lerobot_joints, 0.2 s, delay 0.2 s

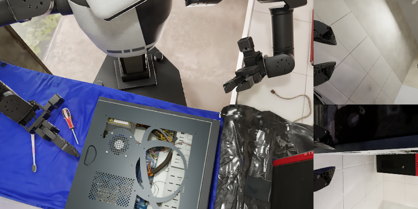R joints -58 -84 112 -106 33 -3 -55, 393 -261 209, 74 67 2, -1 -3 100, 37. L joints 20 71 -11 -82 -49 -80 74, 299 310 346, 49 -71 50, -26 -67 -69, 36. Camera 579 4 1202, -31 5 -95, 18 98 0
{"right_j1.pos": -57.8, "right_j2.pos": -83.5, "right_j3.pos": 112.4, "right_j4.pos": -105.9, "right_j5.pos": 33.3, "right_j6.pos": -3.1, "right_j7.pos": -54.8, "right_grip.pos": 40, "left_j1.pos": 19.8, "left_j2.pos": 71.0, "left_j3.pos": -11.0, "left_j4.pos": -81.6, "left_j5.pos": -48.5, "left_j6.pos": -80.2, "left_j7.pos": 74.1, "left_grip.pos": 38}

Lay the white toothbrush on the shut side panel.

{"right_j1.pos": -58.7, "right_j2.pos": -85.5, "right_j3.pos": 112.0, "right_j4.pos": -107.0, "right_j5.pos": 21.8, "right_j6.pos": -1.2, "right_j7.pos": -50.4, "right_grip.pos": 42, "left_j1.pos": 19.8, "left_j2.pos": 71.0, "left_j3.pos": -11.0, "left_j4.pos": -81.6, "left_j5.pos": -48.5, "left_j6.pos": -80.2, "left_j7.pos": 74.1, "left_grip.pos": 39}
